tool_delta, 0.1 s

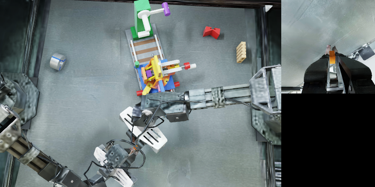R -7 861 52, -10 93 -37, 70 -20 -68, 9. L -14 893 35, 64 56 53, -72 17 68, 1. Camera 948, 1 97 25, 100 -1 0

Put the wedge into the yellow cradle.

R499499499500500500491 L500500500500500500514
